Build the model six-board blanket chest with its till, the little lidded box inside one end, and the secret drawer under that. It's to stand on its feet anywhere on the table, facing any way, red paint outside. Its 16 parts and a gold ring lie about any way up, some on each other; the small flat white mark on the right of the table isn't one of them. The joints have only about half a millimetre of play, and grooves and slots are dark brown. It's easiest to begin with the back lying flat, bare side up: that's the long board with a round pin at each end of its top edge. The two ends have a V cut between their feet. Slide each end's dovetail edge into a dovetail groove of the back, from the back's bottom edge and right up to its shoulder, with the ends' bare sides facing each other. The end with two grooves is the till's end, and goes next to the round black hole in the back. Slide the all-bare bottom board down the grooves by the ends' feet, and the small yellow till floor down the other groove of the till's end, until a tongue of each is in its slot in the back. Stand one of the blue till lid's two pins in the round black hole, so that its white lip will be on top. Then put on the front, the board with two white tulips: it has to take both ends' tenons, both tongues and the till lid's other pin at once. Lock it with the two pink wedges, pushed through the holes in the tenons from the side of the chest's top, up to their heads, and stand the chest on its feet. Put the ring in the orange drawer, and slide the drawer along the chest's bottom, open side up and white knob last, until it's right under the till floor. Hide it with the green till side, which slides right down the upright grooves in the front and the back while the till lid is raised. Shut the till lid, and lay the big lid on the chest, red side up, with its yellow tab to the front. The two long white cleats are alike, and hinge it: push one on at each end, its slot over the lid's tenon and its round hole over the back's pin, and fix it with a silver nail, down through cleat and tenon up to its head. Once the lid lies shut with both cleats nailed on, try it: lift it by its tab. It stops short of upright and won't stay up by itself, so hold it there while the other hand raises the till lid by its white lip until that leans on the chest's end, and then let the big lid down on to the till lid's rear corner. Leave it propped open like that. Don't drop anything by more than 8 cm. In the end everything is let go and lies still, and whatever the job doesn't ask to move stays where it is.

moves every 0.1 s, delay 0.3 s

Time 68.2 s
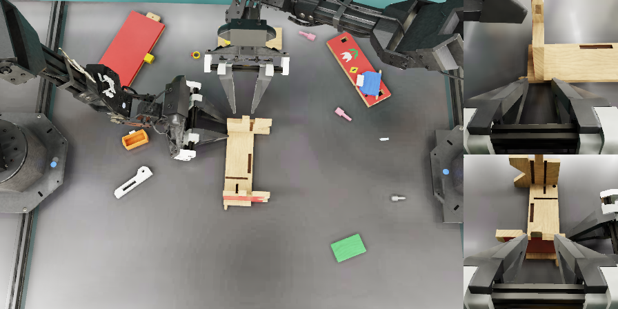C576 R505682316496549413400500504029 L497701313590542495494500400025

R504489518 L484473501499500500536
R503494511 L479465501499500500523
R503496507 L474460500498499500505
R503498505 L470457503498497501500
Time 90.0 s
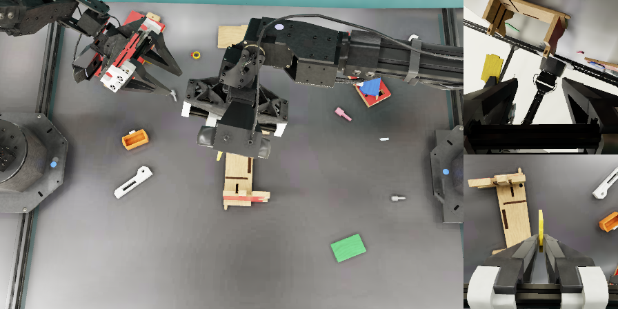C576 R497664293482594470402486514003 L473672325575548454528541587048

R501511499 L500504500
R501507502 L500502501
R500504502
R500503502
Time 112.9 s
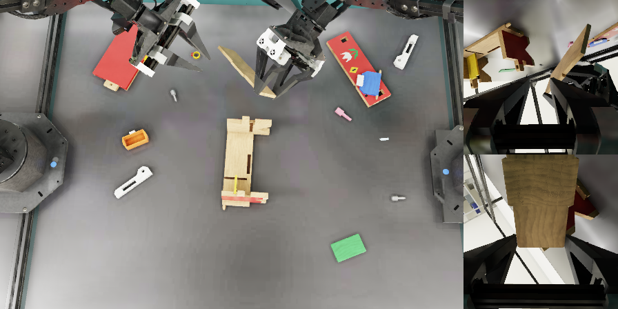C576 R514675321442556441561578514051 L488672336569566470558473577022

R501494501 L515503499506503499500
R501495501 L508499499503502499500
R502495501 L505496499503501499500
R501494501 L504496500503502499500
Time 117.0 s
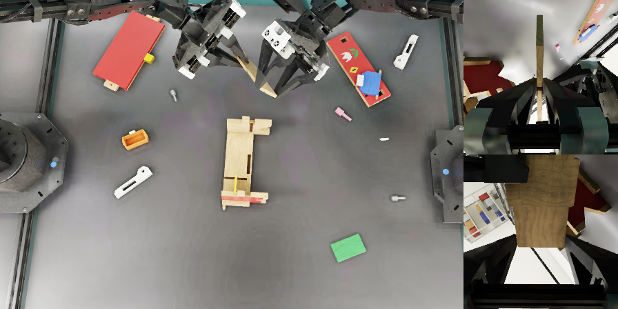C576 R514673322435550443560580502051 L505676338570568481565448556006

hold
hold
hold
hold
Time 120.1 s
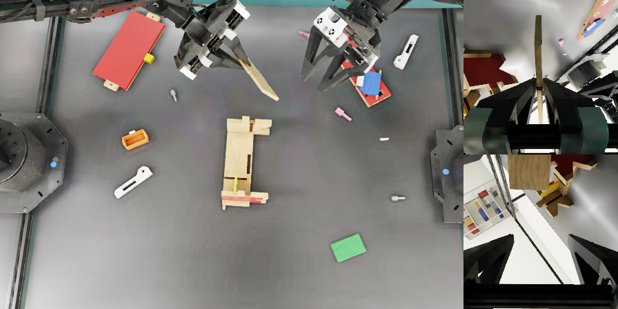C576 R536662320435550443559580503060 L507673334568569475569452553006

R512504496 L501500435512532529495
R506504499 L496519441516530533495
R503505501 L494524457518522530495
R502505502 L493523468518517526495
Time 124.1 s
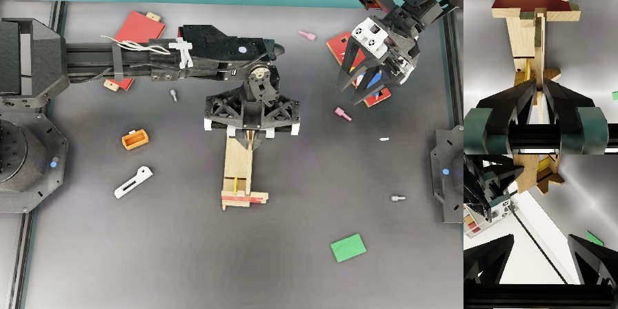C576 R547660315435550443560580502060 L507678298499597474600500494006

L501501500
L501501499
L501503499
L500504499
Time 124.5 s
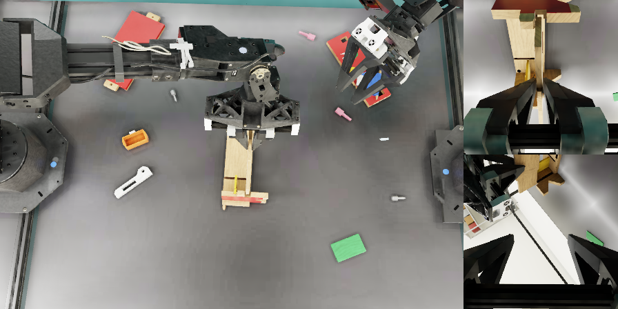C576 R547660315435550443560580502060 L507678298498597474600500493006

L500506498
L500507498
L499509498
L498509499
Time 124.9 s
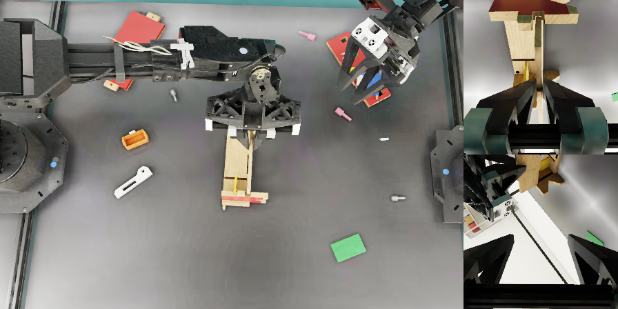C576 R547660315435550443560580502060 L508679298499597474600499493006

L498510499
L499511499
L499511499
L498512498
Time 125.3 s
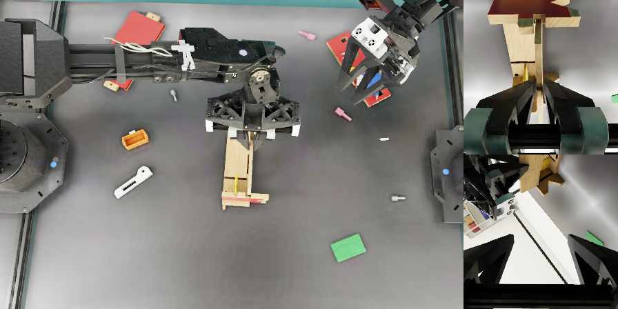C576 R547660315435550443560580502060 L508680298500597474600499493006

L498514498
L500500500500500500495
hold
L500498499
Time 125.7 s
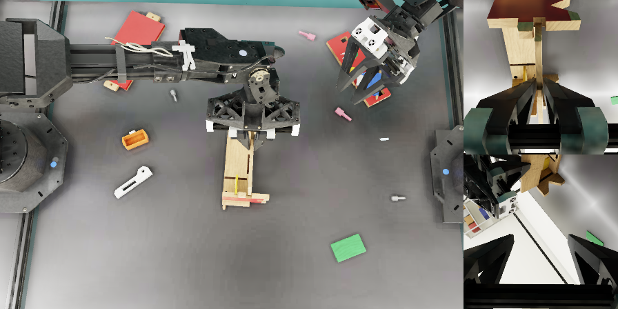C576 R547660315435550443560580502060 L508681299500597474600498494005

L501498498
L501499498
L501499499
L500500496
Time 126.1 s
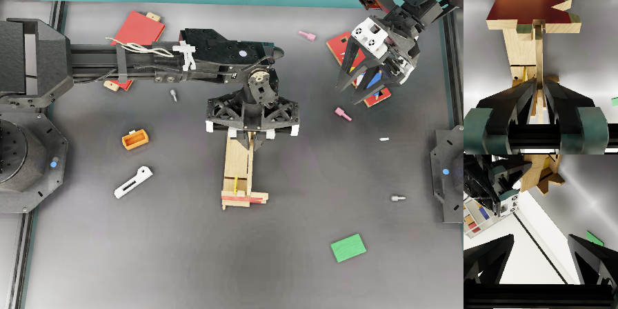C576 R547660315435550443560580502060 L508682299500597474600498494006

L499502496501502500495
L499504496
L498507496
L498510496
L498512496
L498513496
L498514496
L498512496
L497512495
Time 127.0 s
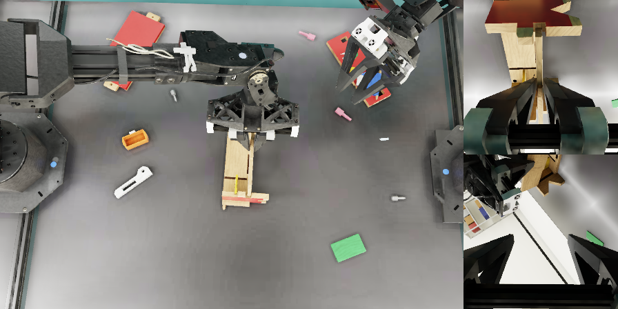C576 R547660315435550443560580502060 L508683299501597475600497494006

L498512496
L497512495
L497514496
L497515496
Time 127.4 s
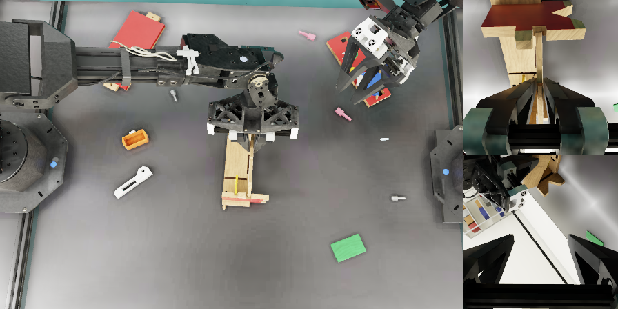C576 R547660315435550443560580502060 L508686299501597475600497494006

L497514496
L500500500500500500495
hold
hold
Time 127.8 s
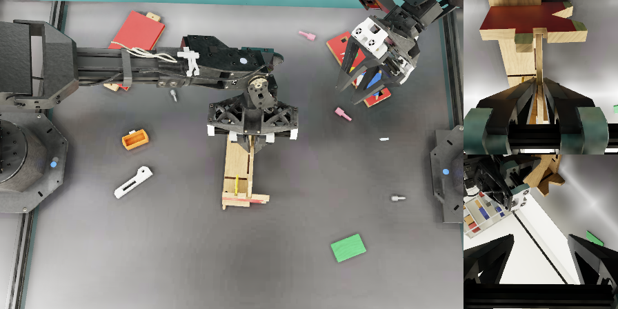C576 R547660315435550443560580502060 L509687299501597475600497494006

L499502499
L499497500499501502495
L499493499498502503495
L499494500498502502495
L499497499
hold
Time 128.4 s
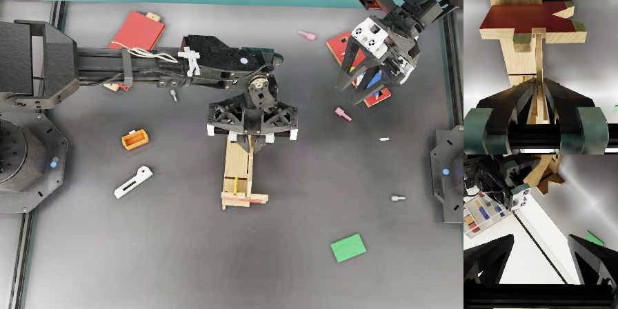C576 R547660315435550443560580502060 L508687299500597474600499493006

hold
hold
L500499502
hold
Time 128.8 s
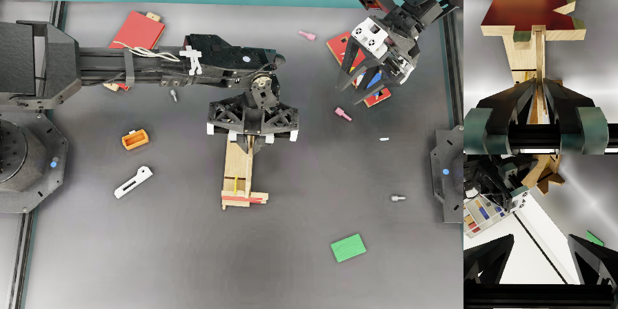C576 R547660315435550443560580502060 L508686298498596473600500491006

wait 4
L500502500
L500505500501500499495
L500508499
L498509499
L498510499
L498511499
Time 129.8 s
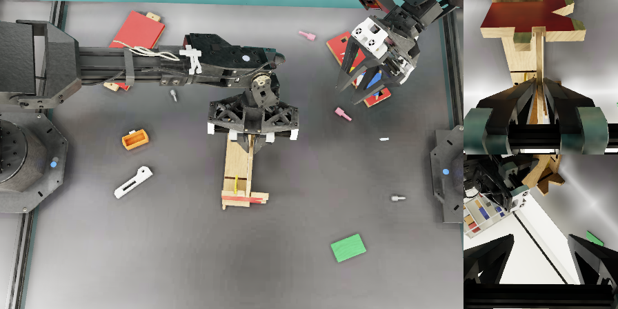C576 R547660315435550443560580502060 L508686298499596473600499492006

L498514499
L500500500500500500495
hold
hold
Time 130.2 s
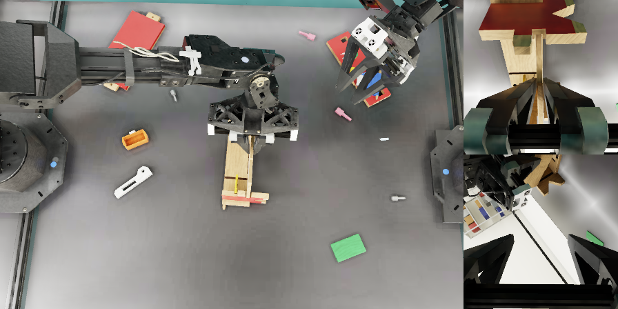C576 R547660315435550443560580502060 L508687298500596473600498492005

hold
L500497500501501500495
L500492499502502499495
L499492499
L499494498
L499494498
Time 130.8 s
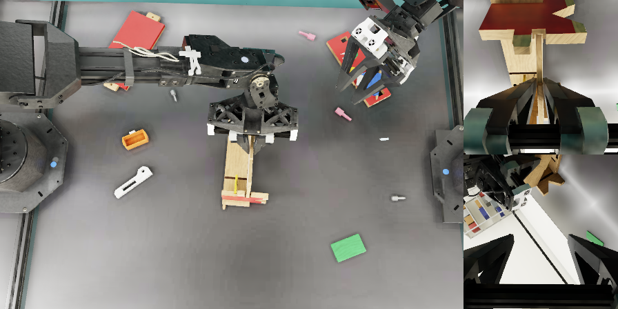C576 R547660315435550443560580502060 L508687298500596473600498492005

L499493498
L499493498
L499493498
L499495497
L500496497
L500497497
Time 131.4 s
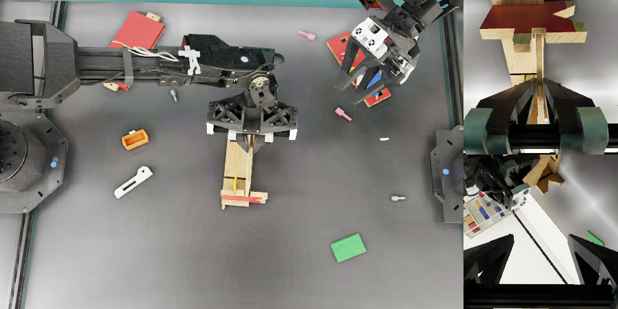C576 R547660315435550443560580502060 L508687299499597474600498491005

L500499498
hold
hold
hold
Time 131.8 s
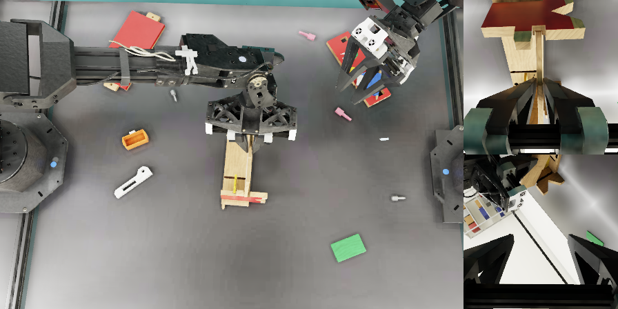C576 R547660315435550443560580502060 L508686298500597474600497491006

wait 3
L500501500496500501495
L500502502493500502495
L500503503491500503495
L501505507490499503495
L502508508489499503495
L501510508489499503495
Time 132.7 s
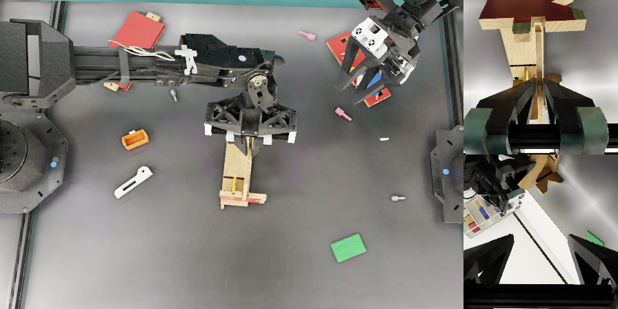C576 R547660315435550443560580502060 L507684297499595470599497489006

L502509507490499503495
L502509507490498504495
L501509506489499504495
L501509506489499503495
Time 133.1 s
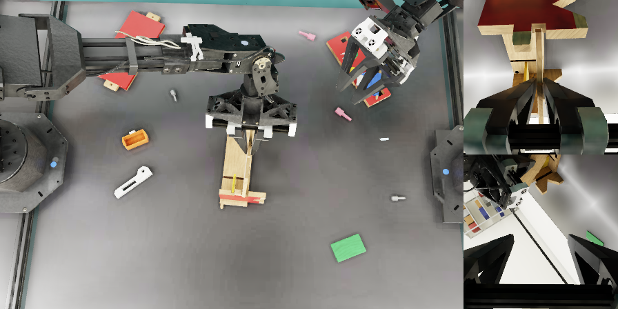C576 R547660315435550443560580502060 L507685297497592460599498488006

L501510507492499503495
L502513506495498503495
L501516504497499502495
L500519503498499502495
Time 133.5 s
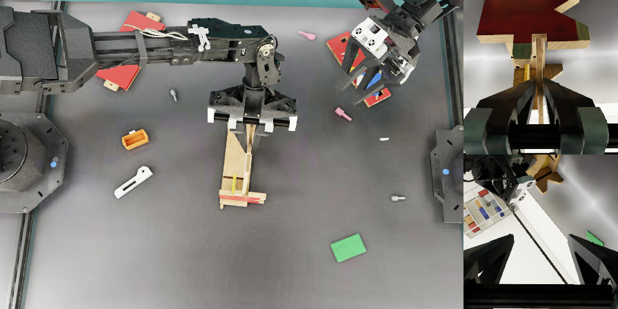C576 R547660315435550443560580502060 L507685298495586449599499488006

L500500500500500500495
L500500500
hold
hold
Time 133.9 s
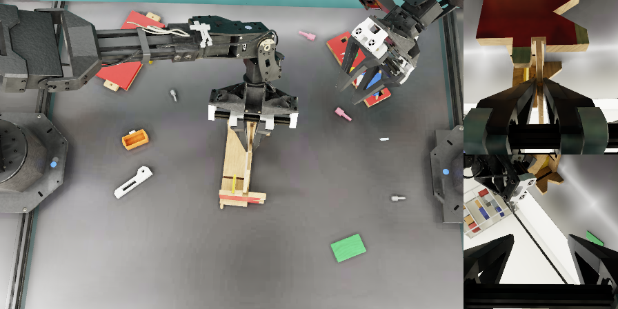C576 R547660315435550443560580502060 L507685298495584446599499489005

L501495501
L500489501
L501483501
L502479501
L503478501
L503478501
L503479502
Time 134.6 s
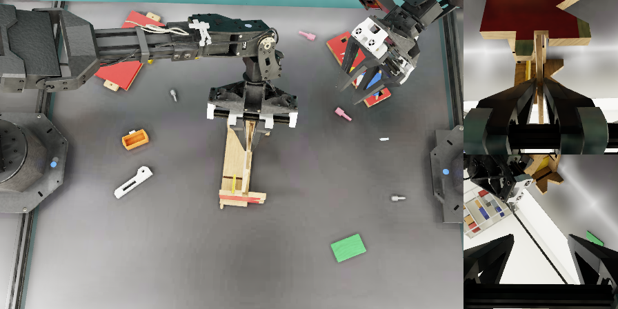C576 R547660315435550443560580502060 L507683299493584446599501489005

L503480501
L503486501
L503491501
L503494501
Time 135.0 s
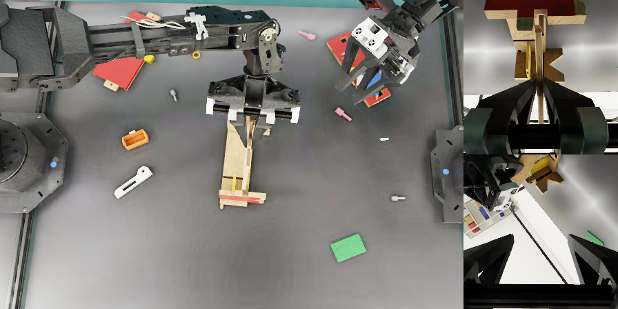C576 R547660315435550443560580502060 L507677299493584446599501489005

L503493500
L503494501
L503495501
L502496501
L501497501
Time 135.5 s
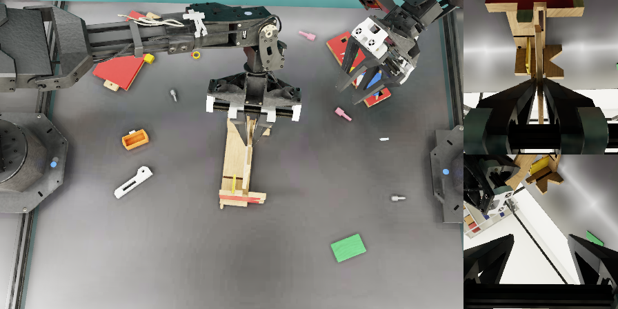C576 R547660315435550443560580502060 L507675299493584446599501489006

L501498501
hold
hold
hold
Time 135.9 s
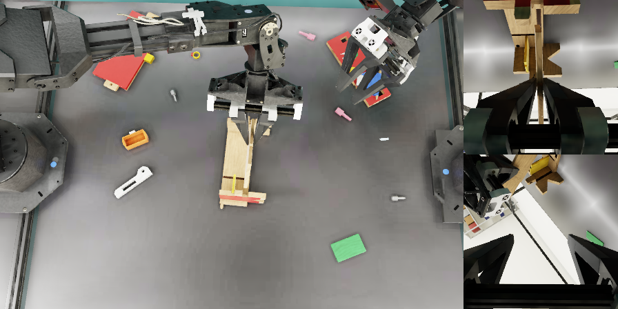C576 R547660315435550443560580502060 L508674299494584446599500489006

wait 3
L499500500492500501495
L500498499485500502495
L500499501480500503495
L499505503479500505495
L499506502478500505495
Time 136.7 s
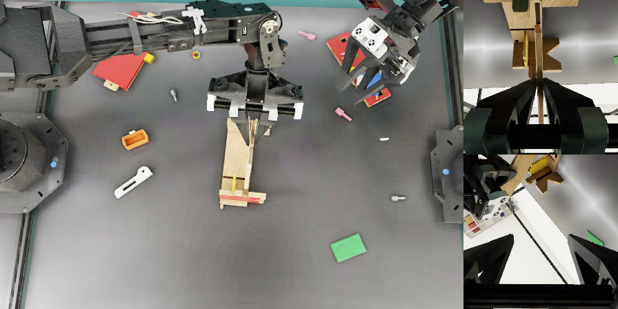C576 R547660315435550443560580502060 L508672298495581442599499489006

L499506501477500505495
L500506501480500504495
L500506501483500504495
L500507501490500503495
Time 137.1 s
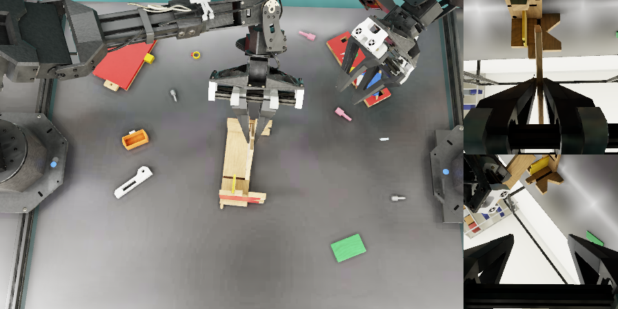C576 R547660315435550443560580502060 L508670298492565424599500489006

L500508500494500502495
L500508501497500501495
L500509501
L500510501
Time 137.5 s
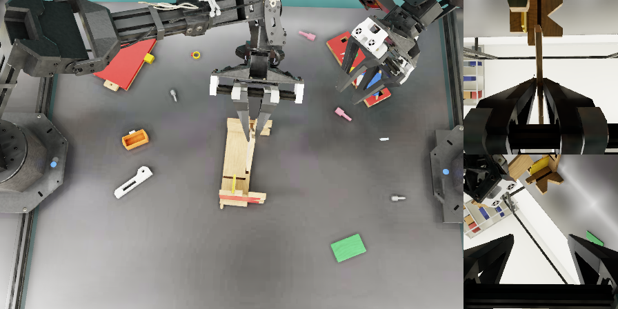C576 R547660315435550443560580502060 L508669298491552415599501490006

L499510501
L500507502
L499505501
L499503500
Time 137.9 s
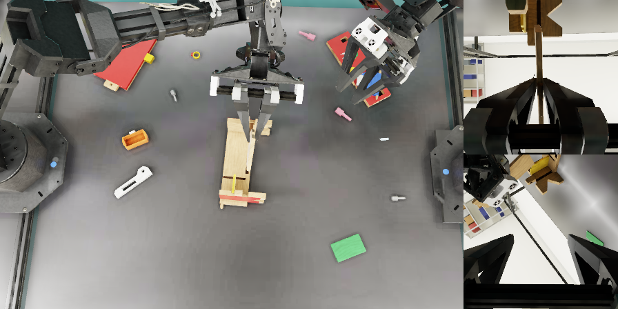C576 R547660315435550443560580502060 L508670298491550414599500489006

hold
hold
hold
hold
